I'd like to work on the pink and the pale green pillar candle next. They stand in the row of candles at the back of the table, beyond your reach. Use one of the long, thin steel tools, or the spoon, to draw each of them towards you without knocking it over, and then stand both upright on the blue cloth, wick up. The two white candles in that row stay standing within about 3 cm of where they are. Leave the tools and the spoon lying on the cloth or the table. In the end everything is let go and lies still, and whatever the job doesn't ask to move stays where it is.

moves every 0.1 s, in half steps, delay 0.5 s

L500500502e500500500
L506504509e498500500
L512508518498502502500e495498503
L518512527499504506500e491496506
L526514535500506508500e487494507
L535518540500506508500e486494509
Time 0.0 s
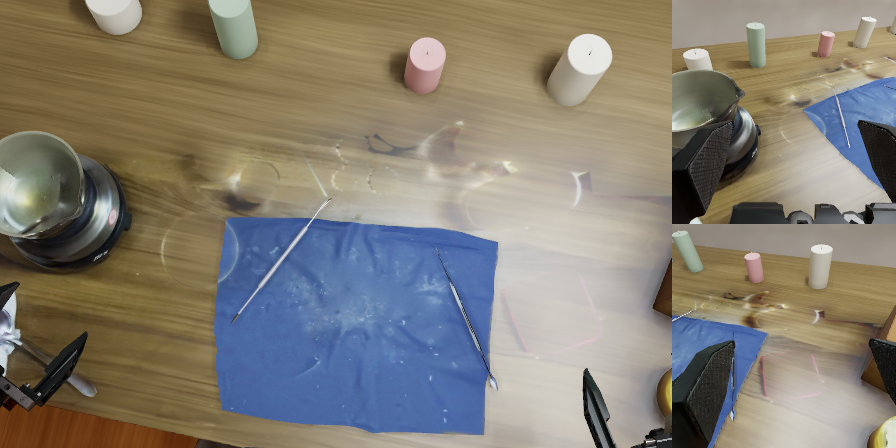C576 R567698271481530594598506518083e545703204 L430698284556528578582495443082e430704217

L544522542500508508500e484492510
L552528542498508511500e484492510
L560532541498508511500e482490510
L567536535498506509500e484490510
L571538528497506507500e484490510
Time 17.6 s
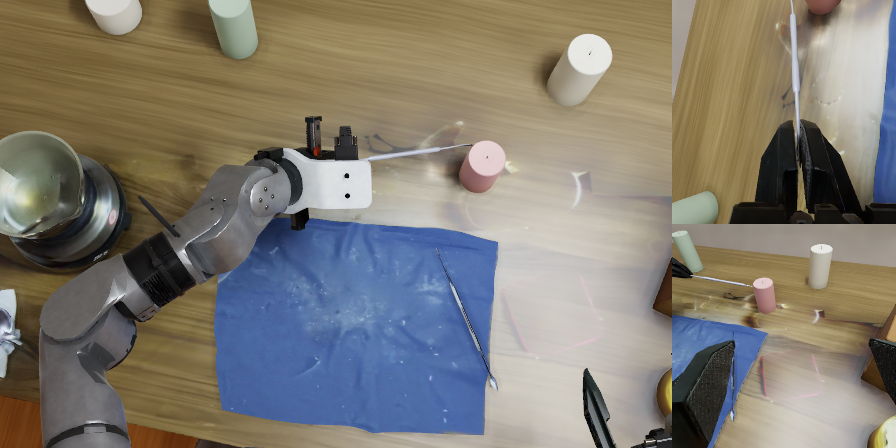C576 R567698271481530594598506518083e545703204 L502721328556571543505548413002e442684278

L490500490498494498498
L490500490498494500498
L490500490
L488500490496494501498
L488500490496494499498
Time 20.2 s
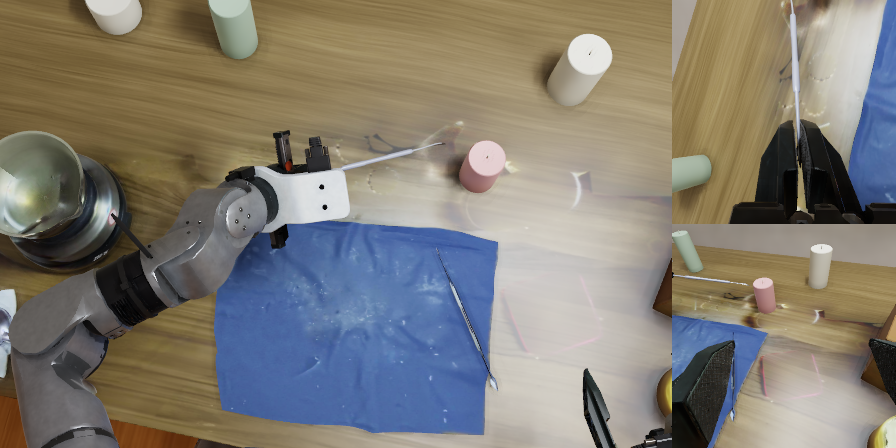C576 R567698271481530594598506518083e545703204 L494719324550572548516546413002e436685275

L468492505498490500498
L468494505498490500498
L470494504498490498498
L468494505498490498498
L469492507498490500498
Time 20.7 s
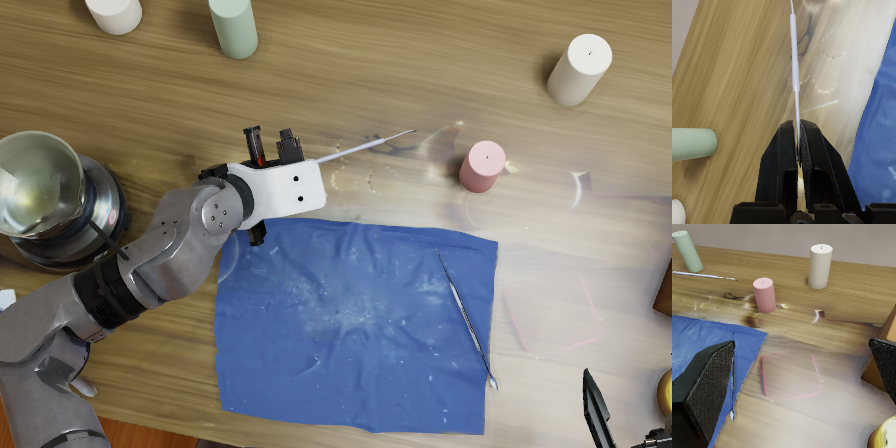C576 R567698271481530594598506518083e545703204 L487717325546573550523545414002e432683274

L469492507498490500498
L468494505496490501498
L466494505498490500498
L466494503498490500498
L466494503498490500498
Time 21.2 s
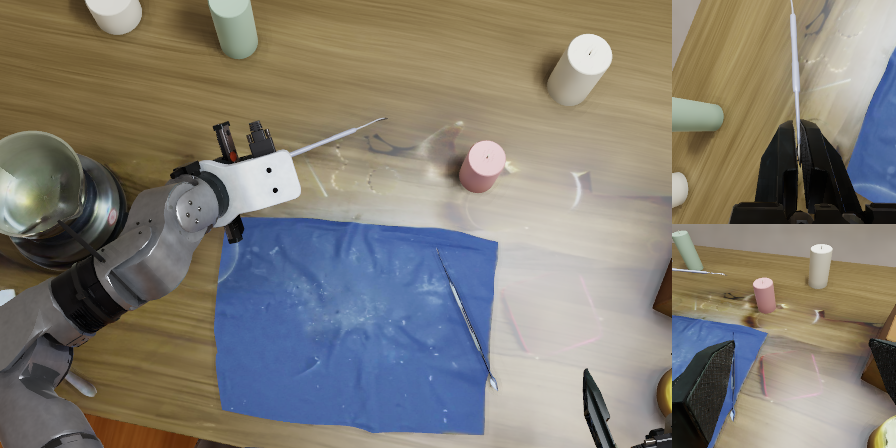C576 R567698271481530594598506518083e545703204 L479715326542574553530544415002e428682272

L468492505496490501498
L468494505496490501498
L466496505496488501498
L463494508498488500498
L463496508496488501498
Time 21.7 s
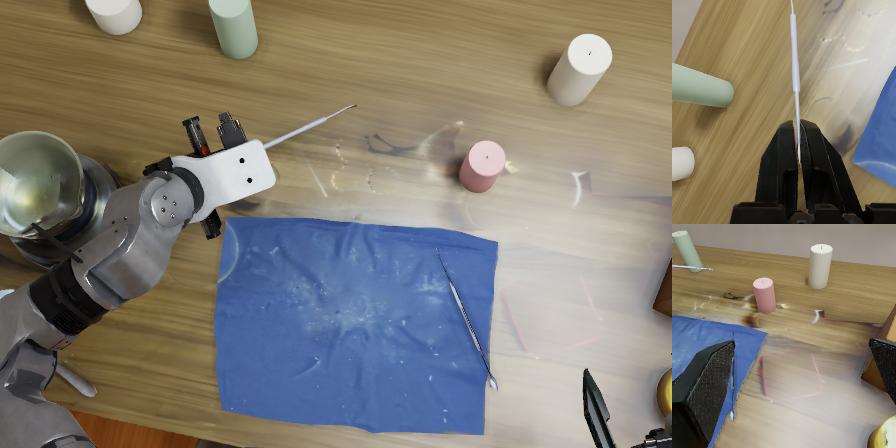C576 R567698271481530594598506518083e545703204 L471714327537575555536543417002e425681270

L461496508498488500498
L462496506498488500498
L460496506498488500498
L463494508496488501498
L460496506496488501498
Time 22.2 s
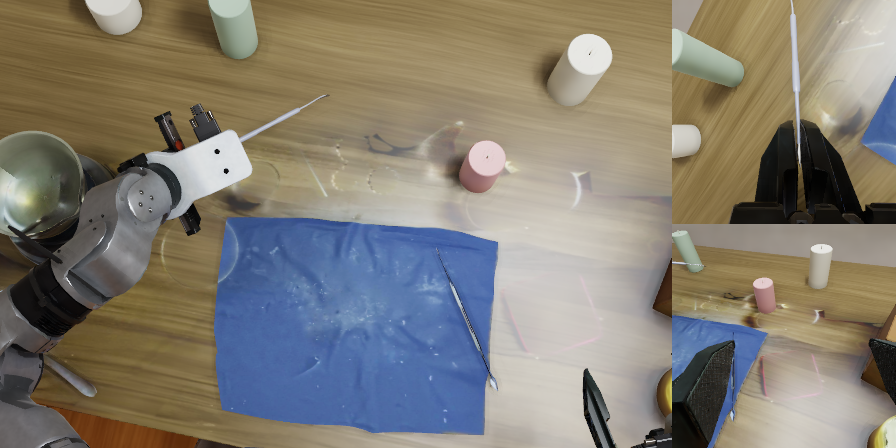C576 R567698271481530594598506518083e545703204 L466712328533576556541542419002e423679269

L460496506496488501498
L461492508498488500498
L463494508498488498498
L462496506498488500498
L462496506498488500498
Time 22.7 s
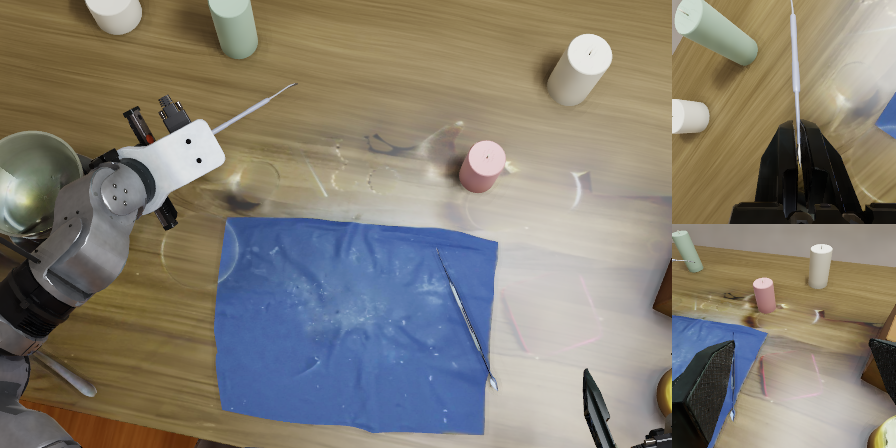C576 R567698271481530594598506518083e545703204 L458711329528577557548541422002e421677267

L462494506496488501498
L460494506496486501498
L459496509496486501498
L460496513498484500498
L460494515498484500498
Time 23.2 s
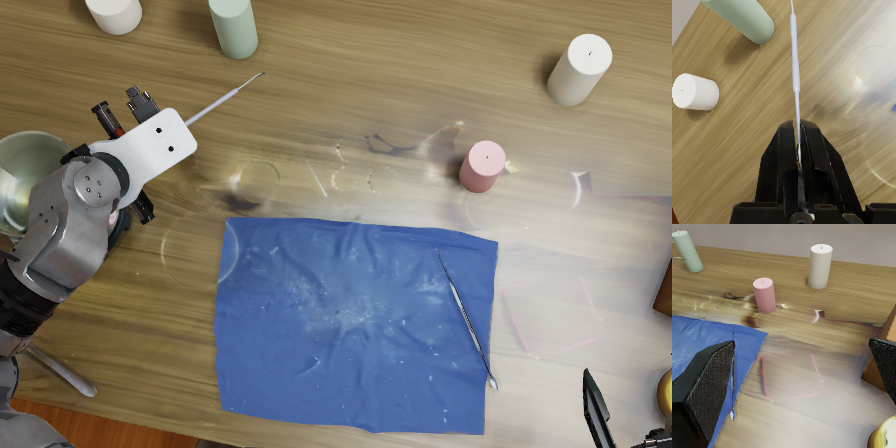C576 R567698271481530594598506518083e545703204 L451710331523578558553540425002e420676266

L462494514498484500498
L462496514498486502498
L462500512499486504498
L467500509499488504498
L480504510498490502498
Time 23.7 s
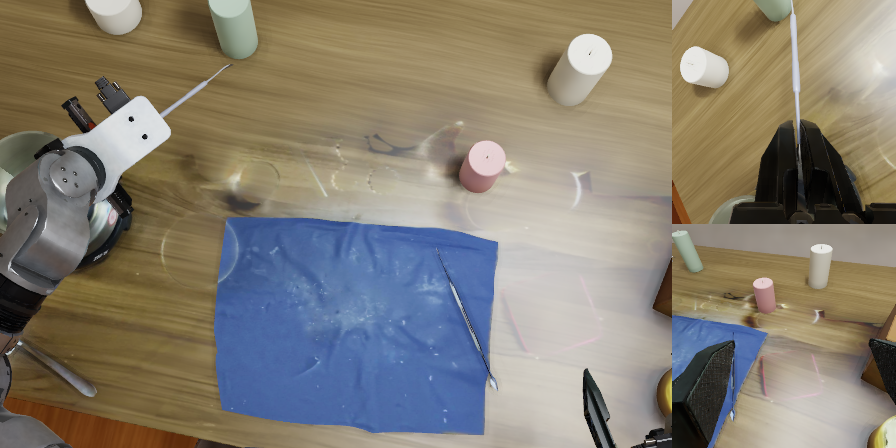C576 R567698271481530594598506518083e545703204 L443709332518579558561538430002e419674266

L488508513496490503498
L493512516496490503498
L495514513497492505498
L492514512499492504498
L492512510499492504498
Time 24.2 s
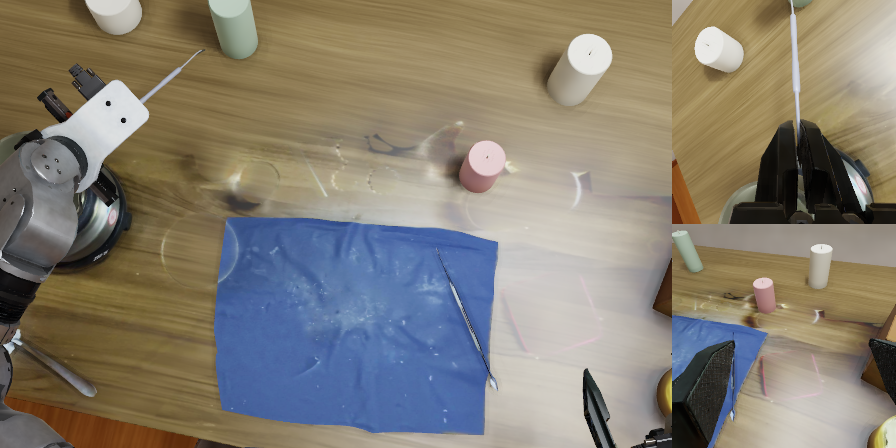C576 R567698271481530594598506518083e545703204 L438708335513580559566537435002e420674267

L494510509498494502498
L494508509498494502498
L494508511499494504498
L496508511499494504498
L496508511499494504498
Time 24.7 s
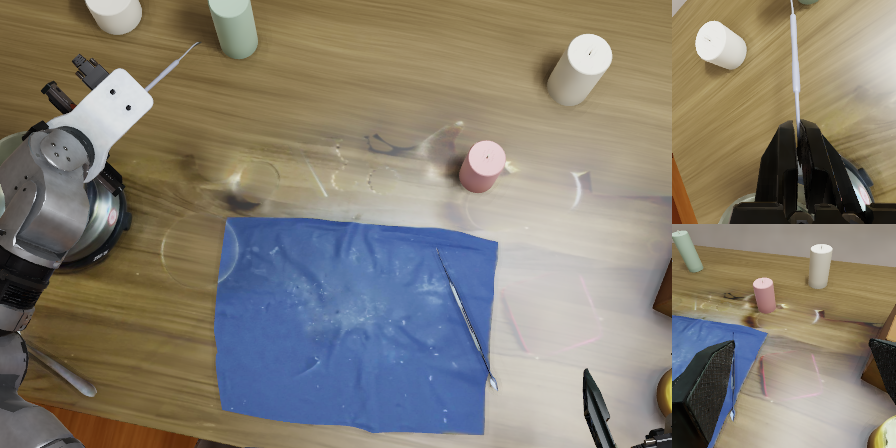C576 R567698271481530594598506518083e545703204 L439710337510581558569537438002e422674269

L494508509499494504498
L494508509499494504498
L494508509499494504498
L496508511498494502498
L496508509
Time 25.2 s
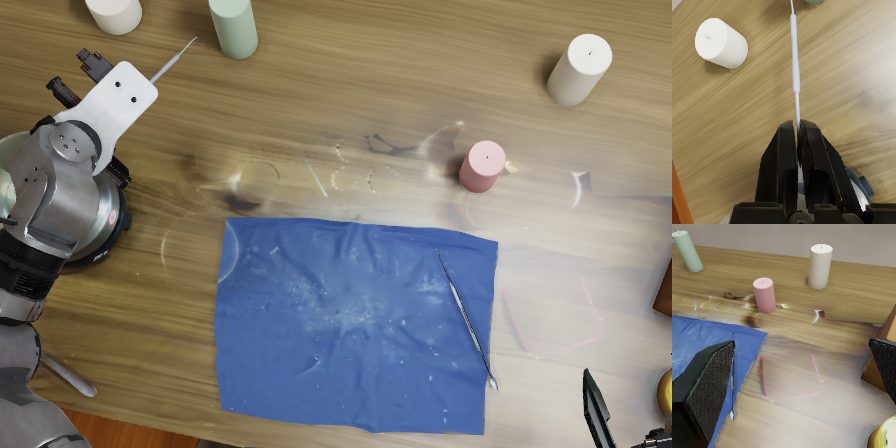C576 R567698271481530594598506518083e545703204 L439712339508581558571536440002e424675271

L495504505
L495502503
L496500503
L496500503
L496500503
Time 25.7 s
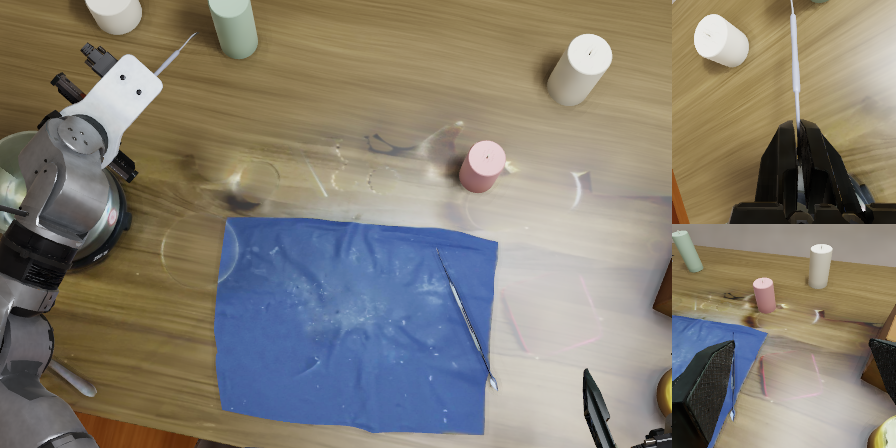C576 R567698271481530594598506518083e545703204 L440713341506582558573536442002e427676273

hold
hold
hold
hold
hold
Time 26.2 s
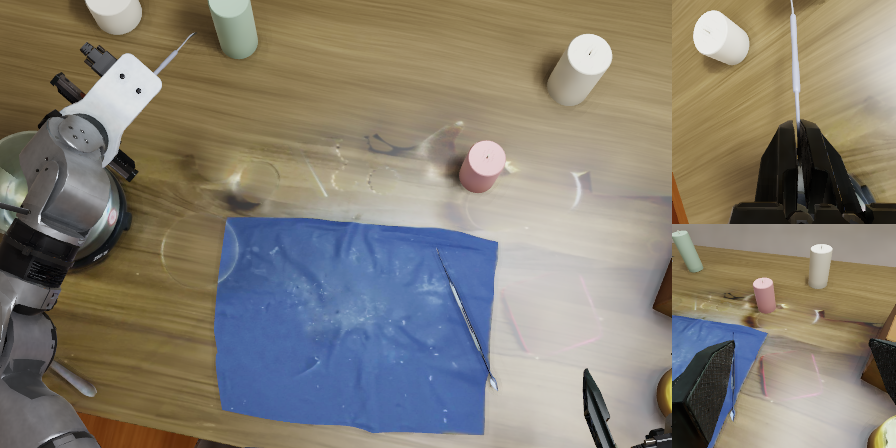C576 R567698271481530594598506518083e545703204 L439714341505582557573536442002e427676273

L508504509
L514510518
L515516521
L505512515
L505512515
L510512518
L515516521
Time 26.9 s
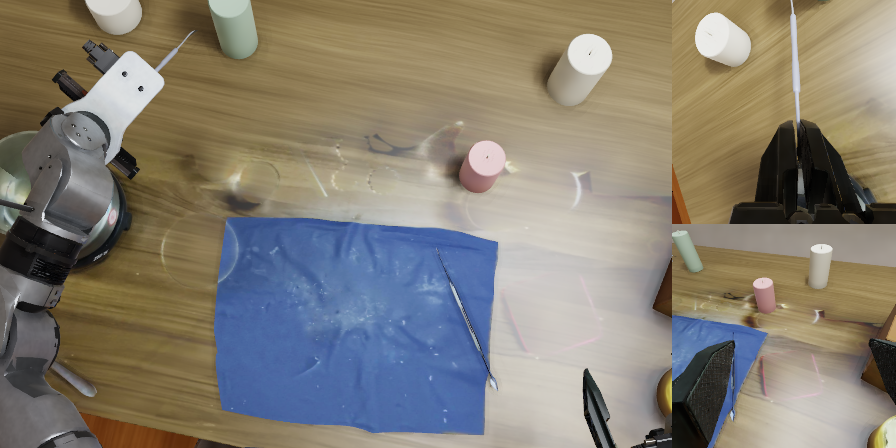C576 R567698271481530594598506518083e545703204 L440714342505582558573537442002e428676274

L505512515
L503512516499498504498
L510512518
L515516521
L503514514
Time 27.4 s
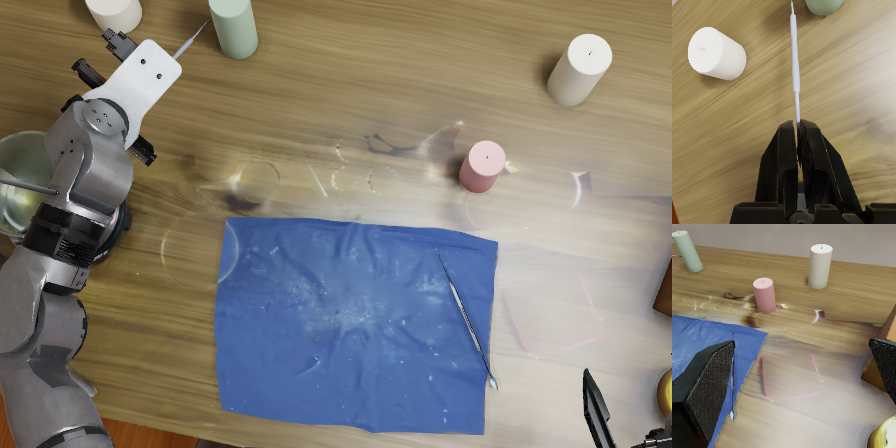C576 R567698271481530594598506518083e545703204 L444716347505581558573537442002e434676277

L507508505500508502498
L518502498500518502498
L532500495500530502498
L533502493498536502498
L529502494500532500498
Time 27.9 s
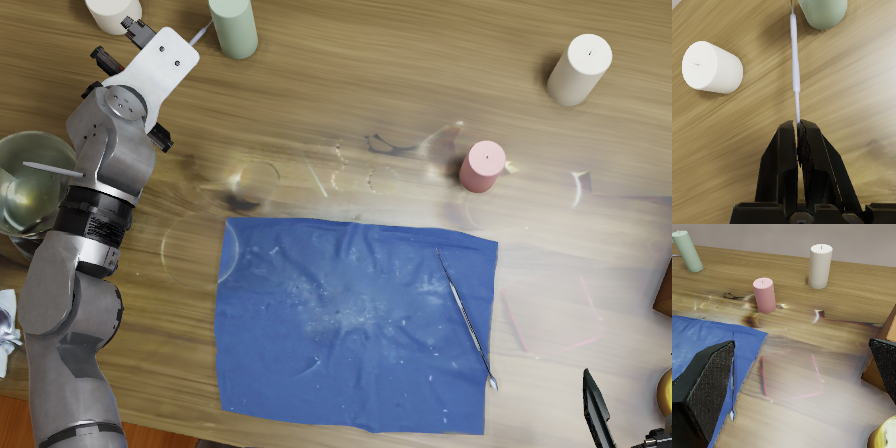C576 R567698271481530594598506518083e545703204 L447719351504582558573537443002e441676280

L531502491500530500498
L530502488500532500498
L530502488498530500498
L530504486498532500498
L529504484498532500498
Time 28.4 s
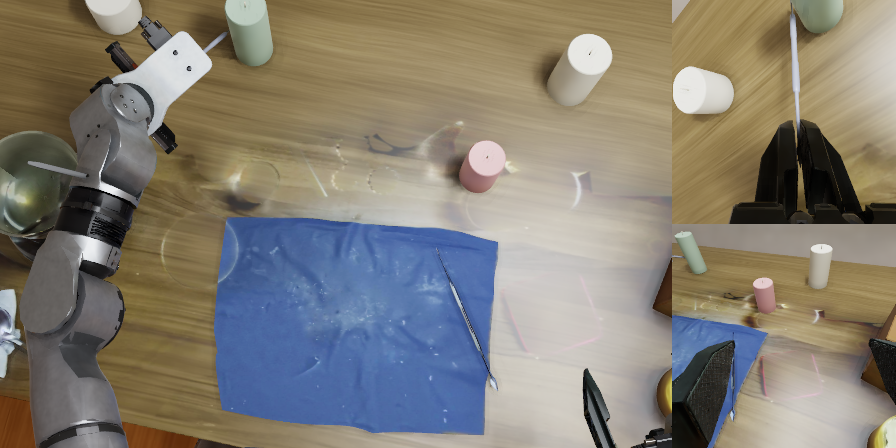C576 R567698271481530594598506518083e545703204 L451719351513581557563538432002e441676280

L526502486500528500498
L523504483498526500498
L526504478498528500498
L530504475498530500498
L529502473500532500498
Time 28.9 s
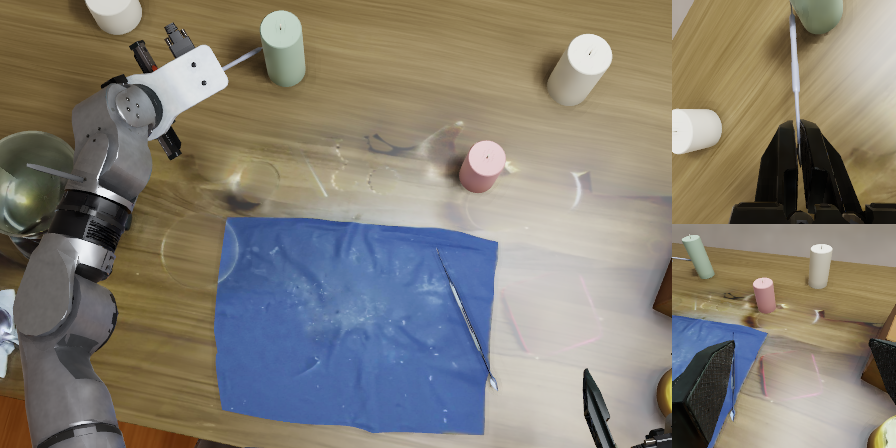C576 R567698271481530594598506518083e545703204 L458719349526581552545537419002e439676280

L529502471500532500498
L527502472498530500498
L529502471498530498498
L522502471498528498498
L520502471500526498498
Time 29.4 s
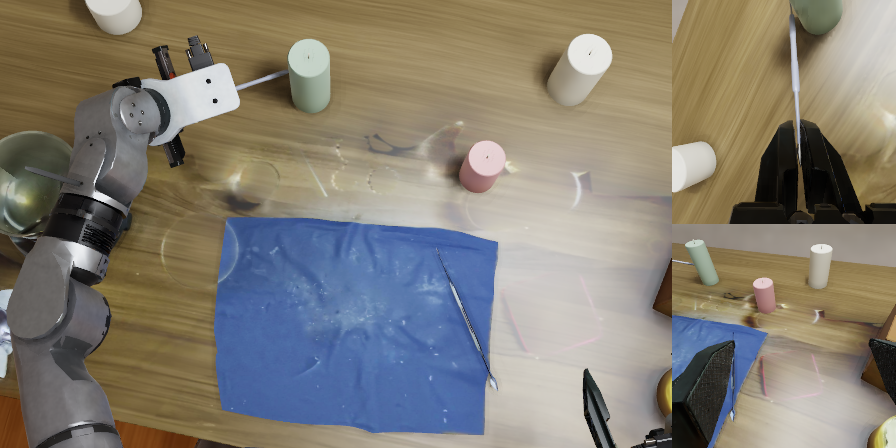C576 R567698271481530594598506518083e545703204 L463719346535581546529538412002e438677279

L517502476498522498498
L515502476498516498498
L512502477498510498498
L512502479498510498498
L508500482498508498498
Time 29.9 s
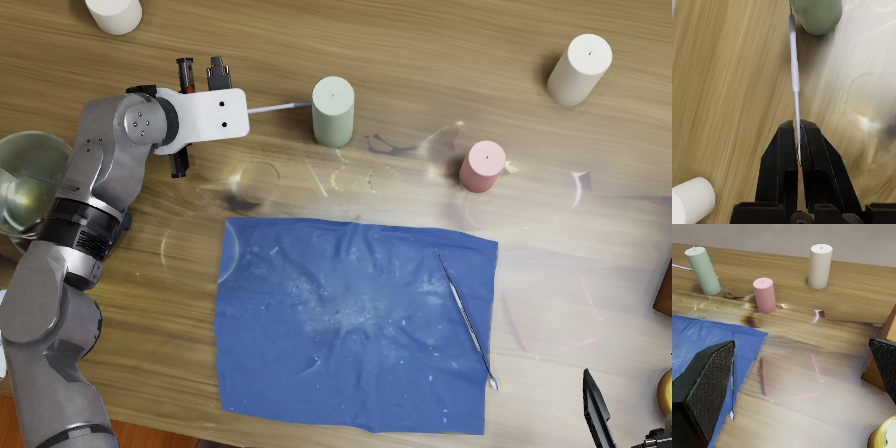C576 R567698271481530594598506518083e545703204 L468719340544581537508538408002e436677278

L506502482498506498498
L508502482498506498498
L509502484
L505500487497502496498
L505500485
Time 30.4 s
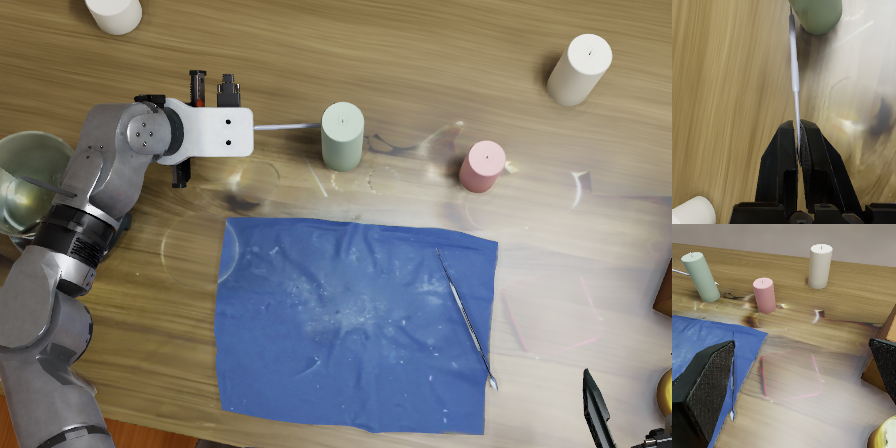C576 R567698271481530594598506518083e545703204 L470719337547582533500538407002e434678277

L505500485497502496498
L507500484
L507500484
L507498484497502496498
L507498486
